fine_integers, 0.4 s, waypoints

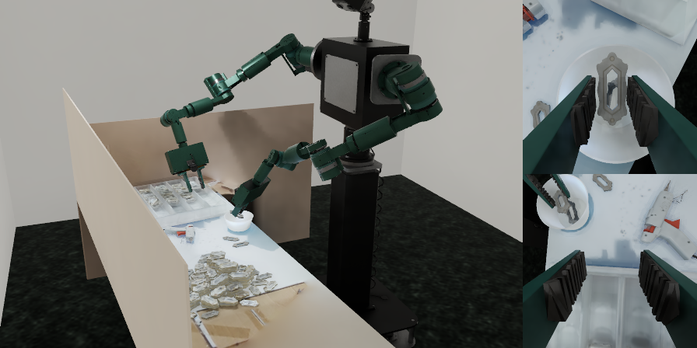R 516 -241 149, -18 42 -89, 98 18 -11, 45. L 381 -132 70, 33 -41 -85, -79 -61 -1, 27. Camera 944 1679 916, -32 -88 -34, -94 34 0
51556,-24124,14874,-17559,-20631,-2899,4549,38128,-13159,6979,25239,-12446,7266,2709

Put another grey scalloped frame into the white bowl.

51547,-24136,14858,-17568,-20624,-2892,4596,37839,-12976,3388,25233,-12468,7133,2089
